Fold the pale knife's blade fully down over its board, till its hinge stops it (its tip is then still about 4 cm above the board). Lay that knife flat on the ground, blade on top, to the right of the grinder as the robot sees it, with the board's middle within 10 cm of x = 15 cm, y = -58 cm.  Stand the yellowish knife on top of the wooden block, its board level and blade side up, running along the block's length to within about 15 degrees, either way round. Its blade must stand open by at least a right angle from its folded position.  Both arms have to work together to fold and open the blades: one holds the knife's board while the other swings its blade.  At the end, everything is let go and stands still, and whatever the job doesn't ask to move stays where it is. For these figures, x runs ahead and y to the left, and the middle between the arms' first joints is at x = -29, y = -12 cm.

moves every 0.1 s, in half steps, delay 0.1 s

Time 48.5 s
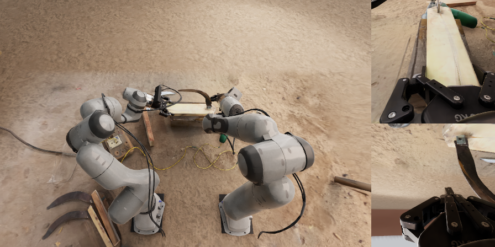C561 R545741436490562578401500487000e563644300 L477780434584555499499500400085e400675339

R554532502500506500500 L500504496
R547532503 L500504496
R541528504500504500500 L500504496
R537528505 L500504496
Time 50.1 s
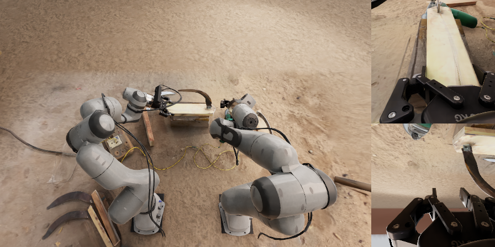C561 R556731419493562578400500491053e568643275 L477780434584555499499500400085e400675339

R501504502497500499530 L500504496
R503500503500500500521 L500504496
R502500504500500500512 L500504496
L500504496
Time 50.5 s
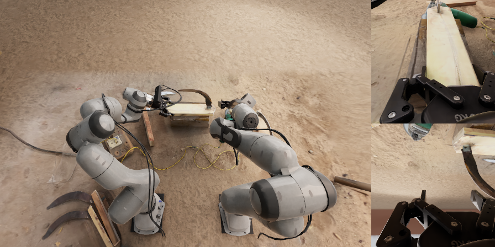C561 R556731419493562578400500491086e568643274 L477780434584555499499500400085e400675339

L500504496
L500504496
L500504496
L500504496
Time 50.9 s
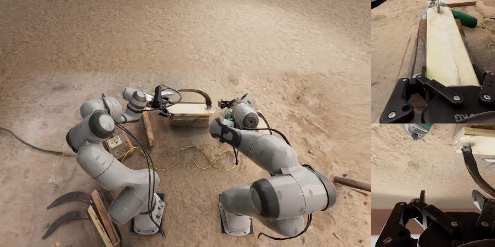C561 R556731419493562578400500491088e567643274 L477780434584555499499500400085e400675339

L500504496
L500504496
L500504496
R472508501502504499460 L500504496
R443518506502510499460 L500504496
R452516506502508499460 L500504496
R459514507502508499460 L500504496
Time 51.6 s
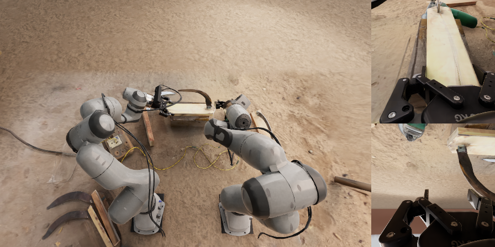C561 R549734419496562578400500494071e561643277 L477780434584555499499500400085e400675339

R455512507502510499460 L500504496
R437518506502508499460 L500504496
R439520510503510501460 L500504496
R441518511502510499464 L500504496
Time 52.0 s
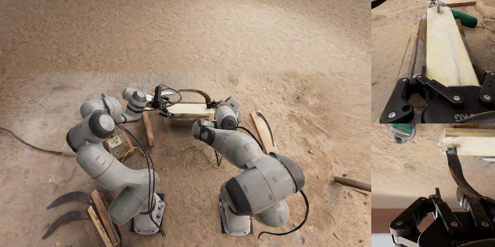C561 R540737420500561579400500500032e548644281 L477780434584555499499500400085e400675339

R441518509502510499473e413524506 L500504496
R435520507502510499483e394536493 L500504496
R431526507502512499493e379550480 L500504496
R441524505501510497500 L500504496
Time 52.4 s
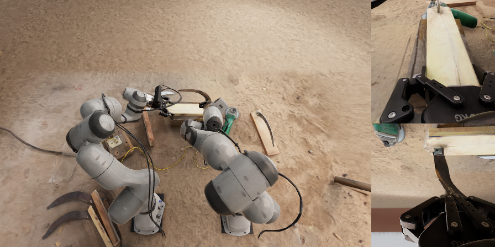C561 R528740422504560580400499506000e533649282 L477780434584555499499500400085e400675339

R443518510501510497500 L500504496
R442514517502510499500 L500504496
R451516518502508499500 L500504496
R463518530 L500504496
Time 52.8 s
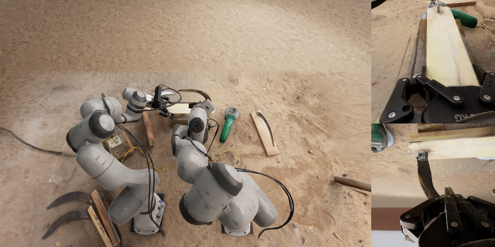C561 R515745424510560579401501513000e513660278 L477780434584555499499500400085e400675339

R468514547501504502500 L500504496
R476510568e459536551 L500504496
R481512565e461538550 L500504496
R496500545 L500504496
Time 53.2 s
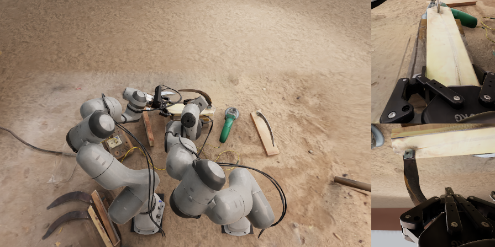C561 R509748434512560579401500515000e505667283 L477780434584555499499500400085e400675339

R514488535 L500504496
R536472517 L500504496
R544466505 L500504496
R557466496 L500504496
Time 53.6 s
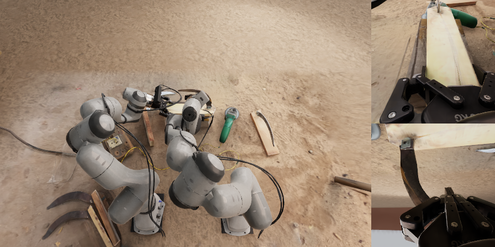C561 R513745440512560579401500516000e505667289 L477780434584555499499500400085e400675339

R565468497501496497500 L500504496
R553474500 L500504496
R554478502502494499500 L500504496
R559480504504492498500 L500504496
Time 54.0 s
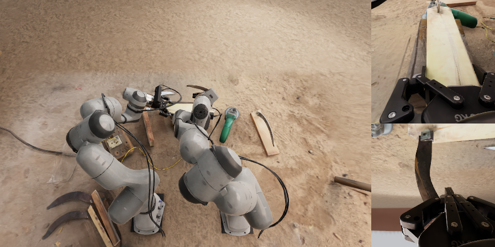C561 R523741439511560579401500513000e517658292 L477780434584555499499500400085e400675339

R556484503504494498500 L500504496
R562490505502492499500 L500504496
R558496502502490499500 L498504496
R555500500502492499500 L498504496
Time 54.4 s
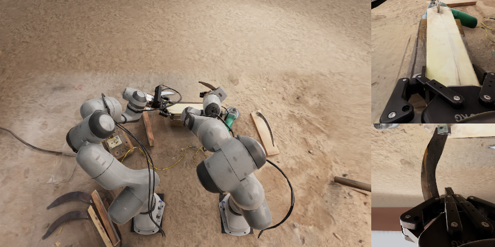C561 R533739440506560580400500507000e533650298 L477780434584555499499500400085e400675339

R563508503502492499500 L498504496
R556512503503490497500 L498504496
R548514498502492499500 L498504496
R555522500501492502500 L498504496
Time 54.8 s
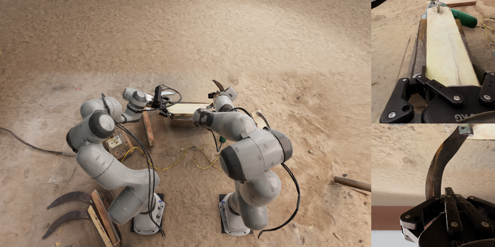C561 R545741440501560580400500501000e550646304 L477780434584555499499501400085e400675339

R551526501502488499500 L498504496
R547534497499490498500 L498504496
R551538492498490501500 L498504496
R545536497498490501500 L498504496
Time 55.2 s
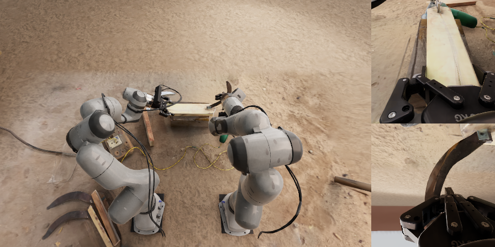C561 R554745441496559580400501495000e556646308 L477780434584555499499501400085e400675339

R526526499 L498504496
R505512502 L498504496
R485488481 L498504496
R485480456 L498504496
